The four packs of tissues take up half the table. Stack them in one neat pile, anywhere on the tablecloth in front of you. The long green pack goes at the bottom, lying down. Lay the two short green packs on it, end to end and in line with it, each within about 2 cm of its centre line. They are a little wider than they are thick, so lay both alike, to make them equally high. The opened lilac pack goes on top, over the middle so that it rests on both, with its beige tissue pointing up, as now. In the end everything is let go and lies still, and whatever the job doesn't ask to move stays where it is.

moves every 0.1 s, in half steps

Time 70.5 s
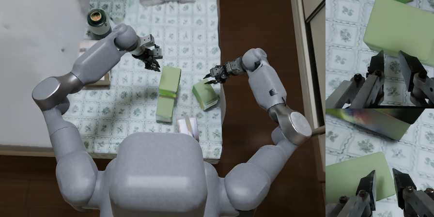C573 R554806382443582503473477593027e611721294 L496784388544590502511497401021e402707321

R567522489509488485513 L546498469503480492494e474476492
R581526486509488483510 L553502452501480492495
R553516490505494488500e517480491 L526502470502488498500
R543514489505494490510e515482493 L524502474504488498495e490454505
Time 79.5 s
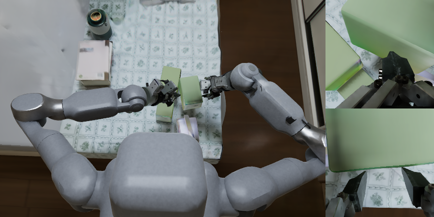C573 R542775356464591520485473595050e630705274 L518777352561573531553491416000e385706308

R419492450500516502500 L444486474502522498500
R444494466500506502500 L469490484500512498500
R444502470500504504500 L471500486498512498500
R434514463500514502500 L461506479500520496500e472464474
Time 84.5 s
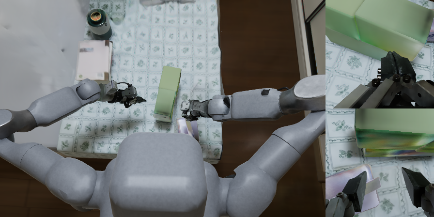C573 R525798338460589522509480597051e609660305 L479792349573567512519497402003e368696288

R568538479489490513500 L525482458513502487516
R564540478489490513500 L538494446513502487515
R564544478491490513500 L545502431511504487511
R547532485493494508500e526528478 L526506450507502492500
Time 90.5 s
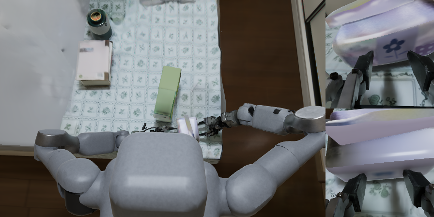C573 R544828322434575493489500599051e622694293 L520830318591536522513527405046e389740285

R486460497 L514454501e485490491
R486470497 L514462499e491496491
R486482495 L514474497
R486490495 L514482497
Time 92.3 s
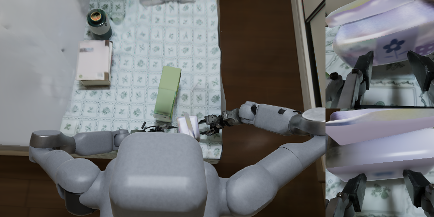C573 R544821322434575493489500599051e625689289 L520824318591536522513527404046e385736284

R486432495 L514426499
R486408499 L514400501
R486394499 L514384501
R486384501e535466422 L516372501
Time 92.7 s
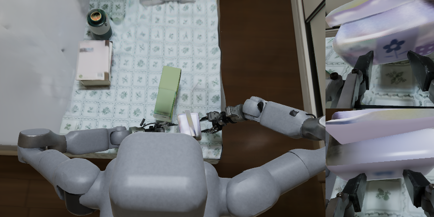C573 R544805321434575492488501599051e630681280 L520807318591536522513526404046e379729283

R486382499e534476414 L516370499e465464480
R477384514504502506500 L507374513502504494500e467462482
R470388526504504506500 L500378526500506494500
R461422541504506504500 L489414547502508496500
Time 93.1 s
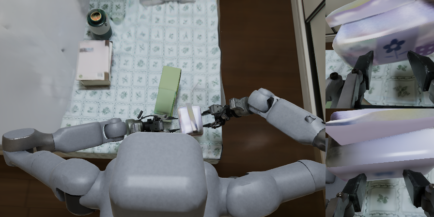C573 R542785325433574494492500600051e635678269 L518787322591536519510525404047e373720281

R454454553504506504500 L482448559504510496500
R450472553502506502500 L476468562502512496500
R464480532 L489476539502508496500
R464486534502504504500 L489482539504506496500e506504506
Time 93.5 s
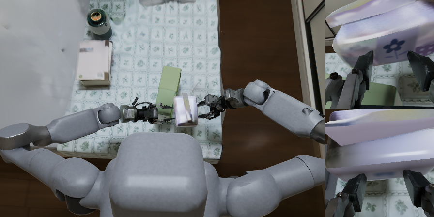C573 R537781334433575499498499600051e633676274 L512783333592536515505526404047e372716283

R457490541500506504500 L483486547502510496500e509506513
R452490555502506502500 L477486565502512496500
R466492534e488510527 L491488541502508496500
R466492534502504502500e488514525 L491488541502508498500
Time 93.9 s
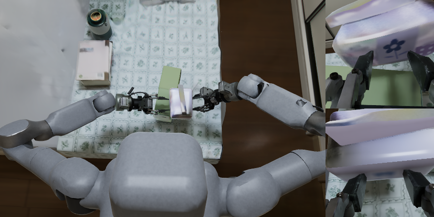C573 R531781342434575502503499600051e630677282 L507783342593536509500526404047e373716286

R457494541500508504500 L485490549500510498500
R450492559502508504500 L477486569502510496500
R463492536 L491488541502508496500
R463492536502504502500 L491490541502508498500
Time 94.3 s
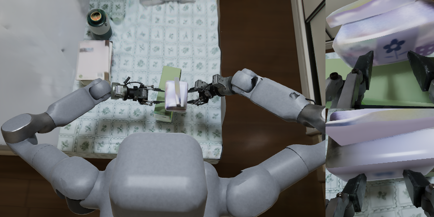C573 R526781351433574506509499600051e626678288 L501783353593536504494526404047e376717291

R457492543500508502500 L485490549500512496500
R452490555502508502500 L480488563502510496500e532520532
R463490536 L491490539502506498500e523518518
R468496528502502504500 L496496532500506498500
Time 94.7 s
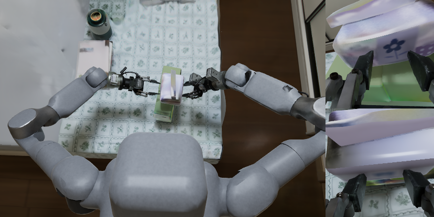C573 R521781360434574510514499599051e622679294 L496783362593536499489526404047e380719296

R468502528 L496502530500508496500
R468502530502502502500 L496502536502506496500
R473496520e489514513 L500498522
R477502510500500502500e493518510 L505504510
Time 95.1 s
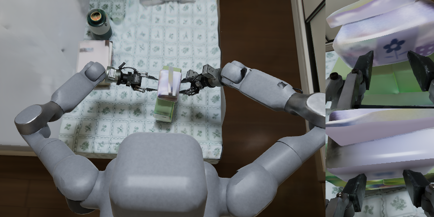C573 R518783364434575512516499599051e620681298 L494785368594535497487527404047e384721299

R479508507 L508508507
R482510505500500504500 L510508503500504498500e520526503
R482508503 L510508501e520528501
R484504503 L512502503
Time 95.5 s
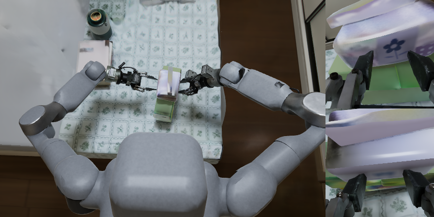C573 R517786366434574512517500598051e619683299 L493787369593535496486526405047e387724299

R484502501 L512504499
R484504499 L512506497
R484508499 L512508497
R484502499 L512502497
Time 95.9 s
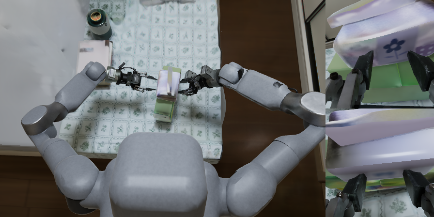C573 R517788366434574512518500598051e618684300 L493789370594535496486527405047e388725300

R484498497 L514498495e510514499
R484494495 L515496493e508512499
R486494495 L515496493
R486494495 L515494493
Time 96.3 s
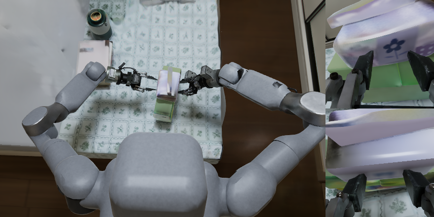C573 R517789366434574512518500598051e618685300 L493790370594535496486527405047e388726299

R486494495 L515494493
R486494495 L515496493
R484494495 L515494493
R484494495 L515494493
R486494495 L515494493
R486494495 L515494493
R484494495 L515494493
R484494495 L515494493
R494494494 L504494494
R503494492 L496494498
R515490491 L482494501
R528488494 L470494504
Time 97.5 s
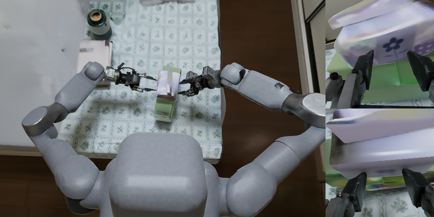C573 R519787365433573511516500599051e619684298 L491789369594534495485527405047e388726299

R544474495 L447488508e491504485
R553460494 L433480509e487502483
R534468498 L455486509
R534468498502502500518 L455486507500500500521
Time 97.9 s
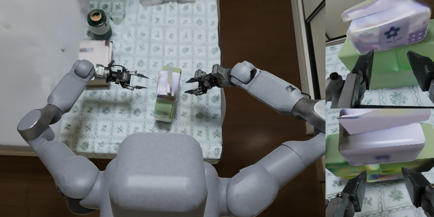C573 R527781364433573511517500599053e624681292 L480786370594534495485526405049e385725296

R543462491500500500518 L450480501500502500521
R548460495502502500513 L439480510502500500516
R530472500 L459484507502500500505
R522478498500500500516 L472488504500500500517
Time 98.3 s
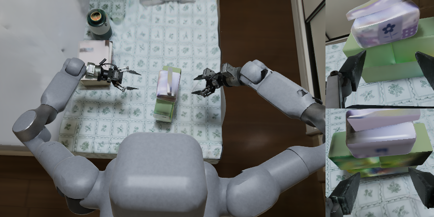C573 R534775362433573512517499599070e628679285 L471783371594534495485526405069e383723295

R522478496500498498516 L472486504500500500516
R524480500500500498511e512504479 L472486506502500500512
R518484499e509506481 L476488504
R512486501 L482492503
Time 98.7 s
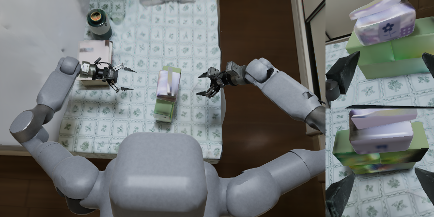C573 R538772362433574511517500599083e630679282 L466781371594534495485527405083e381722294

R510488501 L486492503
R506490502 L492494501
R506490502502500500506 L492494503500500500505
R510490501502500500506 L488494501500500500505
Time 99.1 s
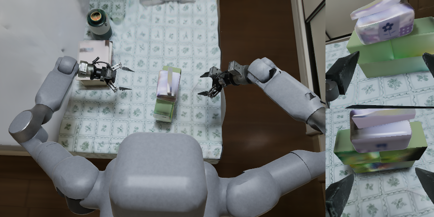C573 R540770362434574512517499599086e630678280 L464780371594534495485526405085e381722294

R510488501 L486492503
R506490500 L488494501
R502494500 L496496502
R500496502
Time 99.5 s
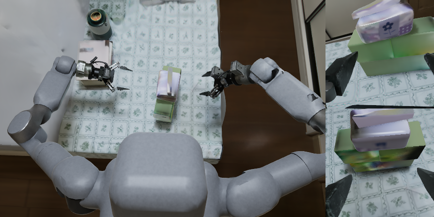C573 R542769362434574512517499599089e631678279 L462780372594534495486526405088e380721294

R498496502
R498496502
hold
hold
hold
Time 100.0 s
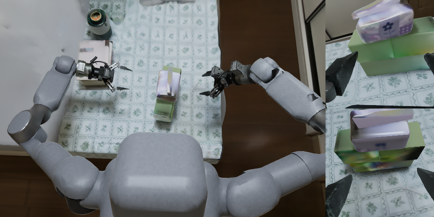C573 R542769362433574512517499599089e631678279 L462779372594534495485527405088e380721294

hold
hold
hold
hold
